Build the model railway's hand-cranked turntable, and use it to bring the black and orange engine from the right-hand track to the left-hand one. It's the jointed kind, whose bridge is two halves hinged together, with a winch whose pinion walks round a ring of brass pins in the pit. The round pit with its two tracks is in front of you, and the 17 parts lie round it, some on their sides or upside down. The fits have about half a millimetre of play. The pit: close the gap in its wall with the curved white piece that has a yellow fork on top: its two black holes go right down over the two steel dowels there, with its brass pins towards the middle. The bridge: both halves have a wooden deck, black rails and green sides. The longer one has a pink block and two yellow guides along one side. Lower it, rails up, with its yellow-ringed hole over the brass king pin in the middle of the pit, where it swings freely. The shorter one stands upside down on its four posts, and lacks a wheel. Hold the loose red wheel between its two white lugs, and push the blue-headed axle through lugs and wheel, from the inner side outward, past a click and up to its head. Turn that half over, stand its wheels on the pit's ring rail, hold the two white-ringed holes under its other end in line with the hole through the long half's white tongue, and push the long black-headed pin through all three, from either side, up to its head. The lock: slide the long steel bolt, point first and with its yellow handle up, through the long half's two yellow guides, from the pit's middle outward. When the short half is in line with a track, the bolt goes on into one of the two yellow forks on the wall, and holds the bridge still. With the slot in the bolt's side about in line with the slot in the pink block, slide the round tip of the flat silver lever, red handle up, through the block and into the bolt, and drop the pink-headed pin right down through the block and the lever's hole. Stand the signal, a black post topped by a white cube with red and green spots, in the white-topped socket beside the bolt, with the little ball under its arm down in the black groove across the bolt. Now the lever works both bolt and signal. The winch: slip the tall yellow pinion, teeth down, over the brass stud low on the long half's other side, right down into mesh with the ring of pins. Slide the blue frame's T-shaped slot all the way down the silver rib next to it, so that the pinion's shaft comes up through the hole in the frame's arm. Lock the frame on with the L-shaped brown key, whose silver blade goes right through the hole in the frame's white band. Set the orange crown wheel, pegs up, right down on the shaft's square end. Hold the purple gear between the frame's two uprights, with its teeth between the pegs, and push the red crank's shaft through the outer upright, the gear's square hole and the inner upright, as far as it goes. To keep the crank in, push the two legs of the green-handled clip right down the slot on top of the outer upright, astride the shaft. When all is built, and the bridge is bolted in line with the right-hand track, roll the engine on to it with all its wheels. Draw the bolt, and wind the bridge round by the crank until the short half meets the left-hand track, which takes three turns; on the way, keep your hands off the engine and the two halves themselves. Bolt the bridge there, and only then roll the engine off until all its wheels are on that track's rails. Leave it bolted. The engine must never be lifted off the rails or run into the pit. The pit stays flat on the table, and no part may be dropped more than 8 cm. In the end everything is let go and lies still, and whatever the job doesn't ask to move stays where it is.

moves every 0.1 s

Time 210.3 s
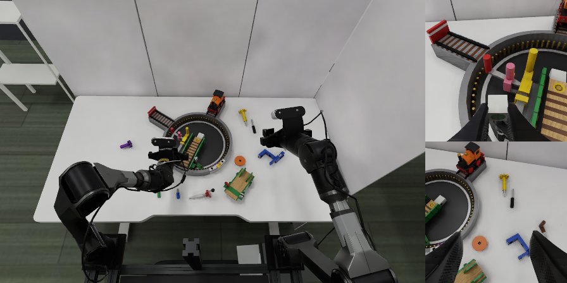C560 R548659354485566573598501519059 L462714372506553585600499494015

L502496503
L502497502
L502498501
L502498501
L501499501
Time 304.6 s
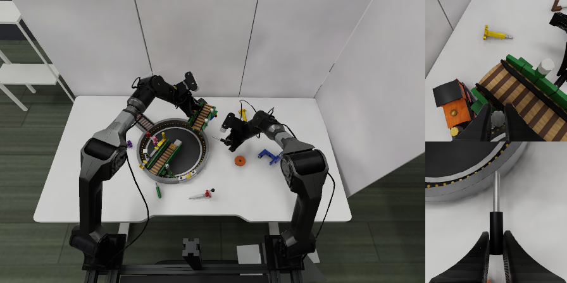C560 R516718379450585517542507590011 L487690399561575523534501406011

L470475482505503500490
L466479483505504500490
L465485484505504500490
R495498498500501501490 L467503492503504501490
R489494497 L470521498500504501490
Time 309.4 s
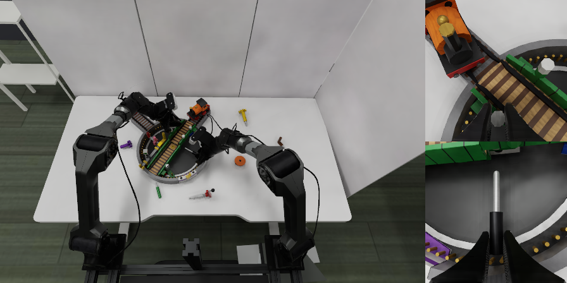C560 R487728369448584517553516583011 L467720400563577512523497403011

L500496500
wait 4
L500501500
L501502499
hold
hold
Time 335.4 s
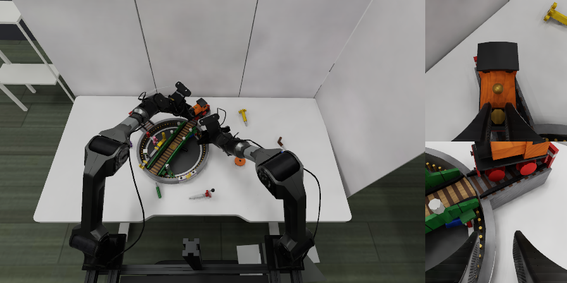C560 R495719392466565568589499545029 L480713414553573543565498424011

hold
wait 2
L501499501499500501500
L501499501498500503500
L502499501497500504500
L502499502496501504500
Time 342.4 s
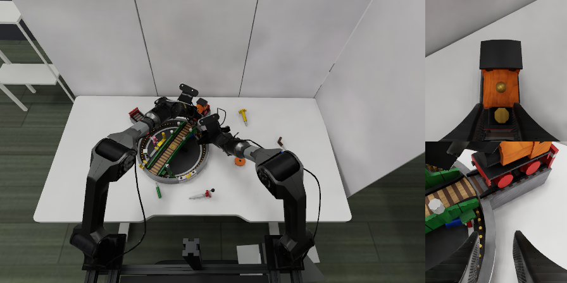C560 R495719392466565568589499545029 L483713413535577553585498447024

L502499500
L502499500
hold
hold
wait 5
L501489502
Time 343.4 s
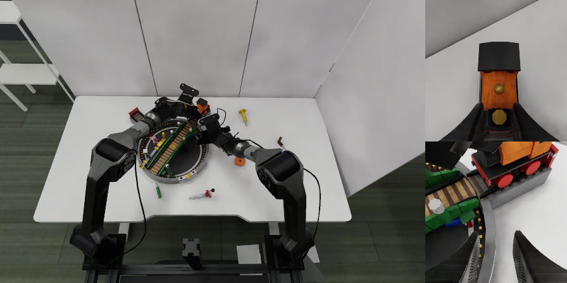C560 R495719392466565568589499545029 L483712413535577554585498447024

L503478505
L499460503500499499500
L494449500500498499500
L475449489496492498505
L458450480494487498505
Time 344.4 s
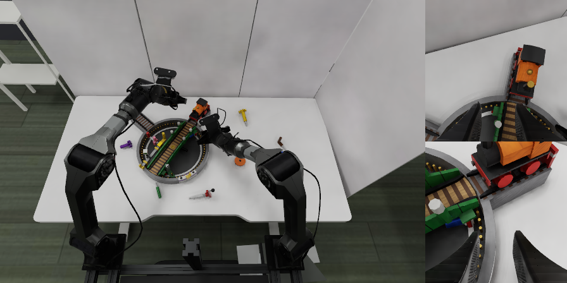C560 R495719392466565568589499545029 L464688406525582552595490470028

L460508477488486501500
L461512477488486502500
L461516476487486502500
L465516478488487502500
L466520478487487503500
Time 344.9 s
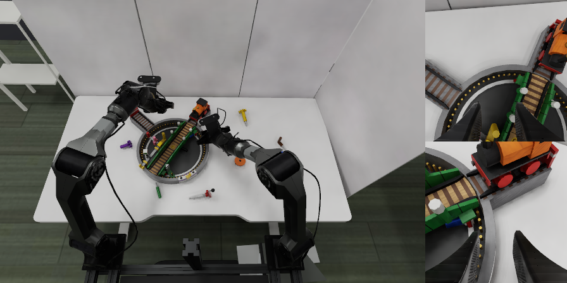C560 R495719392466565568589499545029 L451693398515589542599488490028

L465524478486487503500
L468523479487488503500
L471528479486489504500
L474530481486490504500
L477531482486491504500
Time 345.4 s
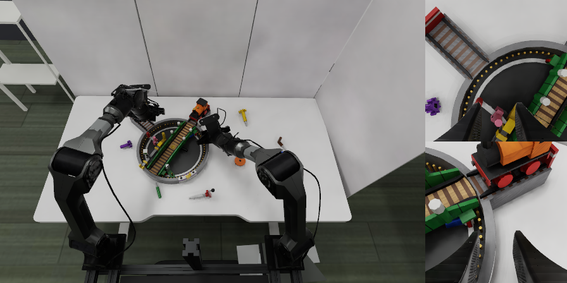C560 R495719392466565568589499545029 L440702392506595530599492506028

L483526486489493503500
L486525489490495503500
L489524491492497503500
L490524491492497502500
L491522491493497502500
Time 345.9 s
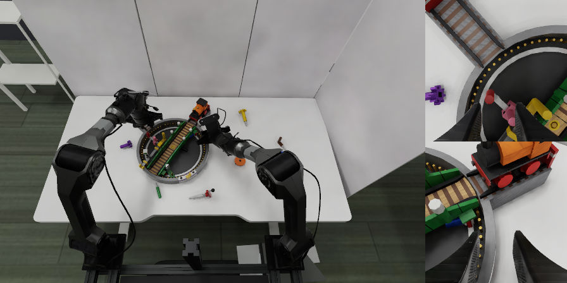C560 R495719392466565568589499545029 L437709390502598522599495512028

L492518493494498502500
L494516495495499501500
L494515496496499501500
L494515496497499501500
L495515497
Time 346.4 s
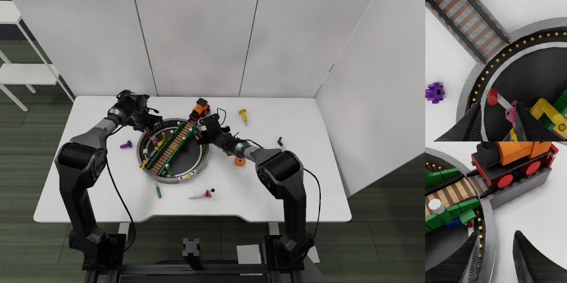C560 R495719392466565568589499545029 L436714389501598519599496513028

L495514498
L495511498
L495508497
L495506497
L495506496
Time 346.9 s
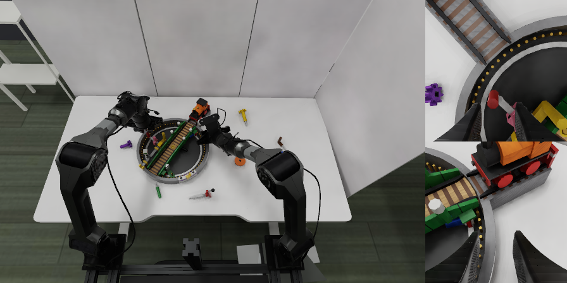C560 R495719392466565568589499545029 L436716389501598518599497513028

L496505497
L498504498
L499502499
hold
hold
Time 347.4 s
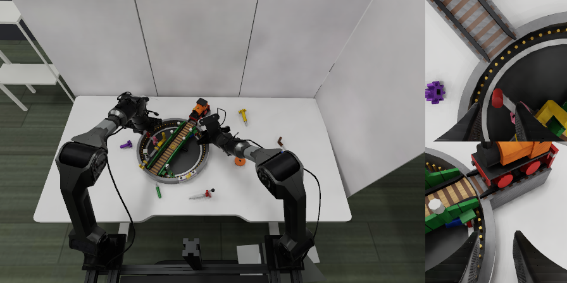C560 R495719392466565568589499545029 L435717388500599517599497514028

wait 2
L500506501
L500510502
L500513502
L501510501
L500508501
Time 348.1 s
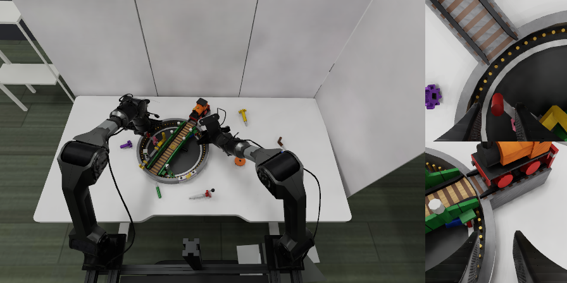C560 R495719392466565568589499545029 L435720388500599517599497514028

L500507502
L500508502
L500509502
L500507501
L500505501
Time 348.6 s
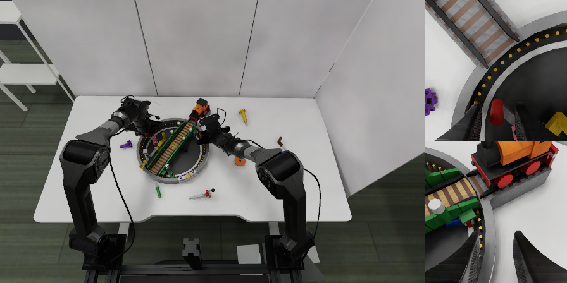C560 R495719392466565568589499545029 L435723389500599517599497514028

L500504501
L500503500
L500502500
hold
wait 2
L500500500500500499495
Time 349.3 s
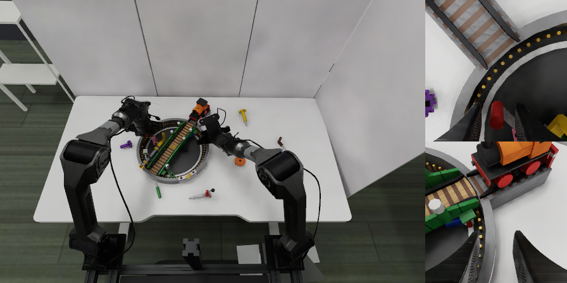C560 R495719392466565568589499545029 L435724389500599517599497514027

L500500500500500499495
L500500500500500499492
L501500500500500500492
L501500500500500500492
L501500500500500500492
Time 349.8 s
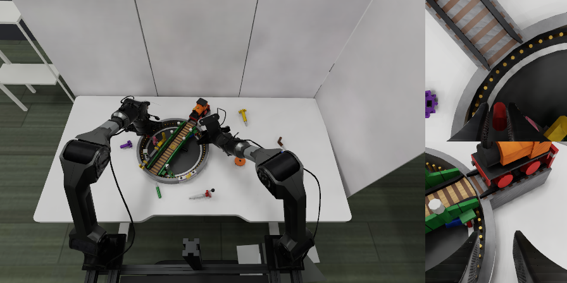C560 R495719392466565568589499545029 L434724389500599517599497514014

L501500500500500499494
L500500500500500500495
L500500500500500500495
L501500500500500500495
L500500500500500500495
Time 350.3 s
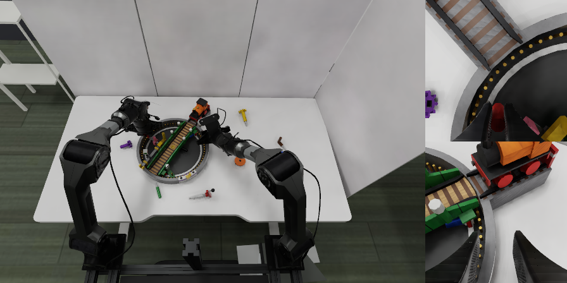C560 R495719392466565568589499545029 L434724389500599517599497514010

L500500500500500500506
hold
hold
hold
L502500502500507500500
L503500503500513500500
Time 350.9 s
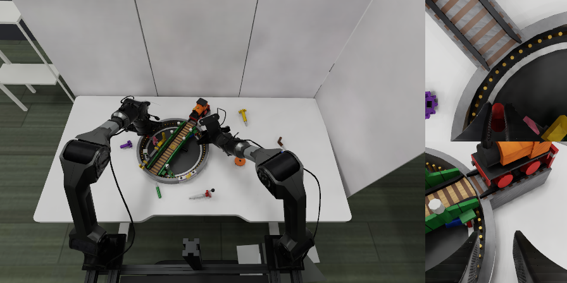C560 R495719392466565568589499545029 L435724389501598517599497511010

L505500505500518500500
L506500505500520500500
L506500504499519499500
L506500503499518499500
L504500501499513500500
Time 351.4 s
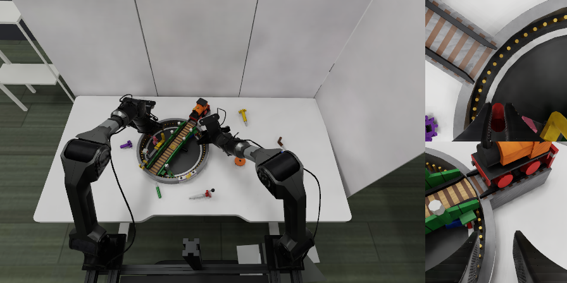C560 R495719392466565568589499545029 L437724391506598517599496486010

L503499500499508500500
L501499499499504500500
hold
hold
hold
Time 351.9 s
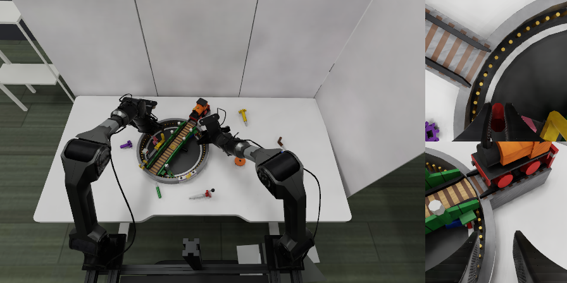C560 R495719392466565568589499545029 L437724391507598517598496481010

hold
L501500499499500500514
L501500499499500500514
L500500500500500500509
hold
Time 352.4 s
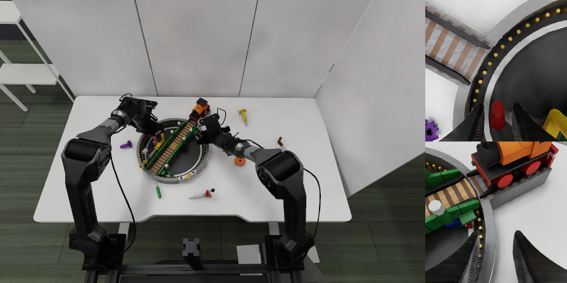C560 R495719392466565568589499545029 L437724391507599515598496481023

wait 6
R496493500499498503500 L500489499
R492486500498496506500 L500478498
R489485499494494507500 L498465493502500500500
R487485498493492507500 L497456489502500499500
R492487499493495504500 L497467491
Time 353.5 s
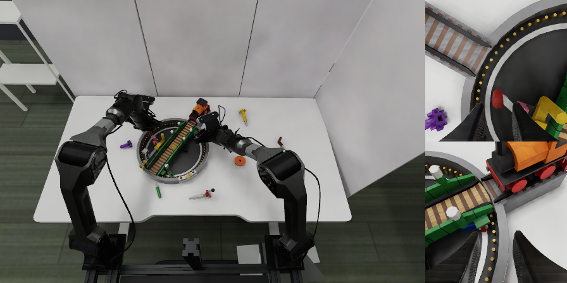C560 R492718392458566562586508550029 L437715390508598518598496481023

R494489499492495501500 L497471490502500500500
R498494500491498497500 L496469485504500499500
R501498500490499494500 L494463479506500499500
R503504500489500492500 L493460476508501498500
R504506500492500493500 L495473483506501499500
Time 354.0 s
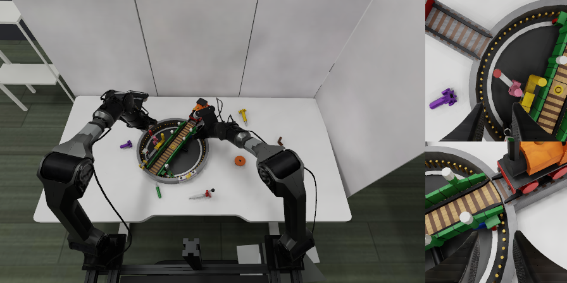C560 R490716392458575552585511552029 L435701383510596524598495480023

R506509500494502491500 L495473483507500499500
R507509502495503490500 L495471481509500498500
R508510504495505488500 L493465478511500498500
R505507502497503491500 L495473485509500498500
R505507501498503492500 L495473484509500498500
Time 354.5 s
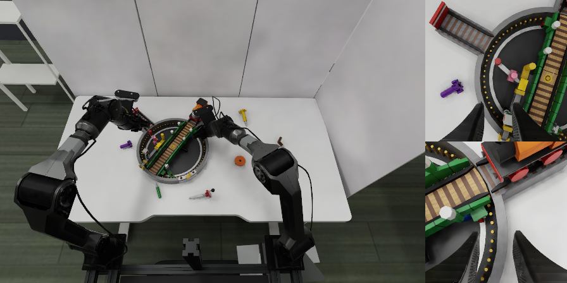C560 R492719393470582548588504547029 L433690376512593535598495479023

R505508501498503493500 L495471481511500498500
R505509502498503493500 L494466477513500497500
R504506502499502495500 L496474484510500498500
R503503501500501497500 L495474483510501498500
L495475482511501498500
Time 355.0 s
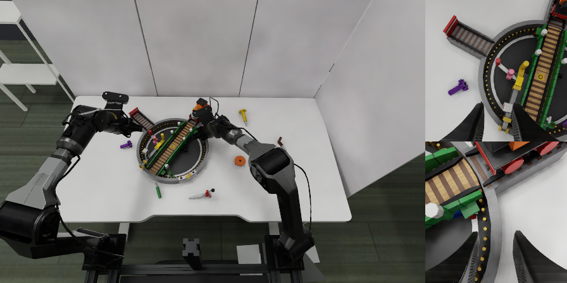C560 R493722393476585547589500545029 L431679368515587547597495478023

L495473480512500498500
L496479486509500498500
L497483489508500498500
L497486490507500499500
L497487490507500499500
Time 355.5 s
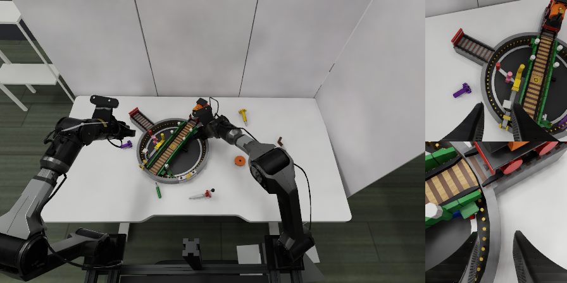C560 R493722393477585548589499545029 L429671362517580557597495477023

L498488491506500499500
L498491494505500499500
L498492495504500499500
L498492496504500499500
L499492495504500499500
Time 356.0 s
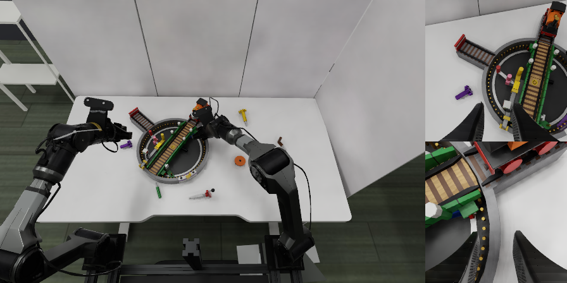C560 R493722393477585548589499545029 L428668359518577561597495477023

L499492495505500499500
L499493496504500499500
L500495498503500500500
L500497499
L500498500
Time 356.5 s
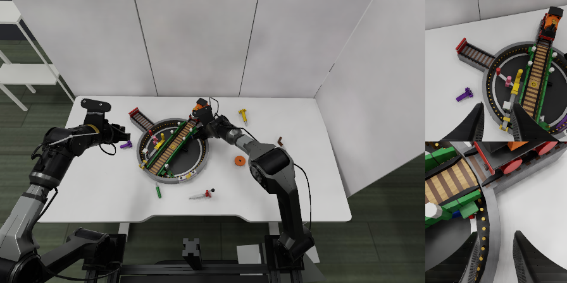C560 R493722393477585548589499545029 L428666358519575563597495477023

hold
hold
hold
hold
hold
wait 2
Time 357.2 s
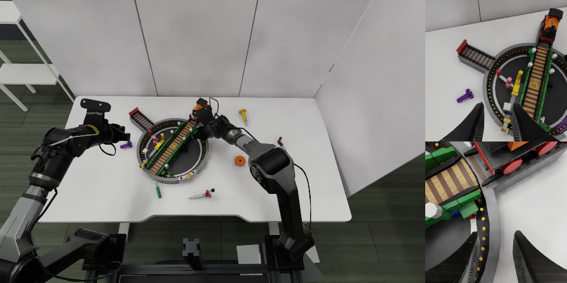C560 R493722393477585548589499545029 L428665358518574564597496477023

hold
R499505502
R498509503
R498513504
R498513504
R497511505
R497508506
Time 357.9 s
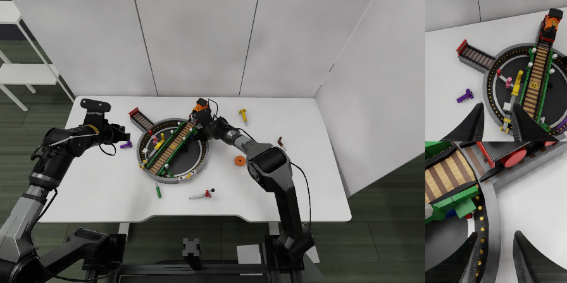C560 R493726394478586546589499545029 L428665358518574564597496477023

R497508506
R497507506
R498505505
R498504504
R498502504
